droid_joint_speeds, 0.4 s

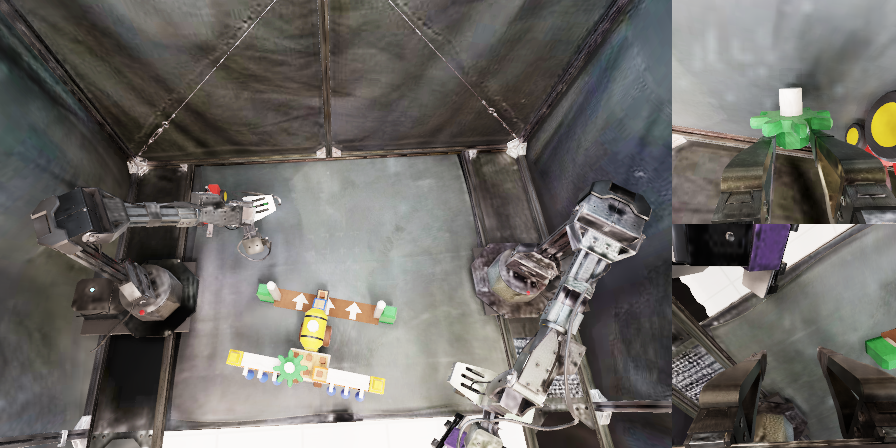R joints 55 -3 15 -3 78 -4, -267 -261 178, 2 5 -100, 49 87 5, 46. L joints 26 0 44 47 41 67, 242 220 60, 52 0 -85, -20 97 -12, 30. Camera -276 10 1033, 42 -2 -91, -5 -100 0

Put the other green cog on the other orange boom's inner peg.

[-0.28, 0.13, -0.32, -0.57, -0.13, -0.95, 0.29, -0.30, -0.29, -0.22, -0.68, 0.12, -0.03, 1.00]
